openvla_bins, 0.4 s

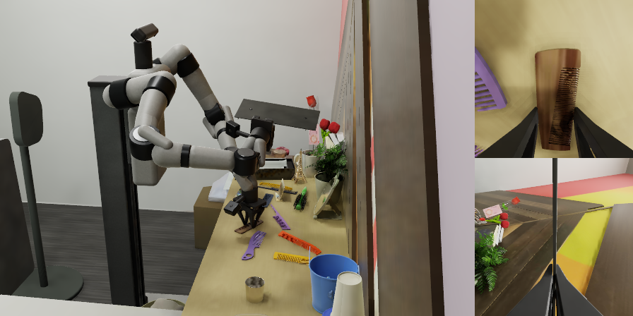R 97 -114 1611, 32 -52 79, 5 -82 -56, 2. L 42 227 1798, 1 94 34, -75 -22 63, 35. Camera 841, 0 -94 -34

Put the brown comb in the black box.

128 128 128 128 128 128 0 128 119 125 128 128 128 85
